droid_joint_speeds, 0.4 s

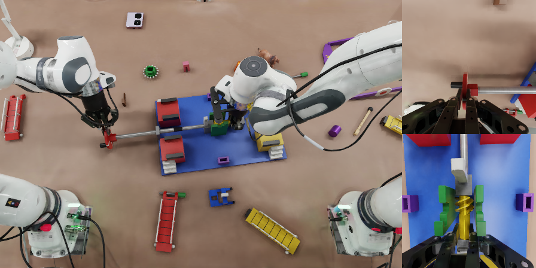R joints 11 22 38 -131 -22 150 -31, 321 -91 64, -3 7 -100, 99 15 -2, 21. L joints -15 2 -7 -149 -16 125 -19, 271 370 85, -49 -7 -87, 15 -99 -1, 8. Camera -94 15 1027, 35 1 -94, 1 -100 -1

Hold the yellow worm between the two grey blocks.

[0.00, 0.01, -0.01, 0.01, 0.00, 0.00, 0.00, 1.00, -0.03, 0.03, -0.03, 0.04, -0.02, 0.00, -0.04, 1.00]
